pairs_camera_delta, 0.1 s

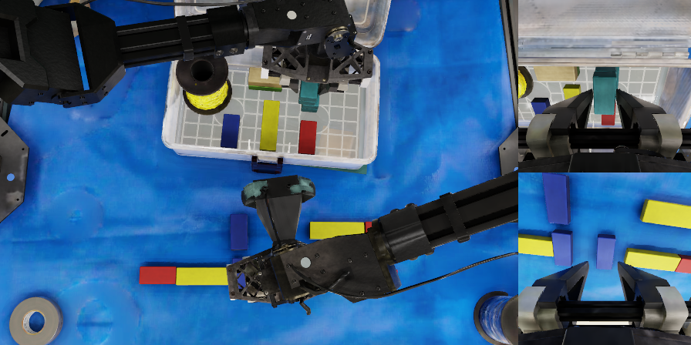R 35 149 717, 0 21 98, 99 -13 3, 37. L 78 -134 768, -2 21 98, 100 9 0, 26. Camera 787, 0 -21 -98

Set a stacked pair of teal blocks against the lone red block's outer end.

R: position x=-4 y=-1 z=-10 rotation rx=-0.3 ry=-1.2 rz=+0.3 | L: position x=+4 y=-10 z=-43 rotation rx=+0.4 ry=+1.8 rz=-0.4 grip=-12
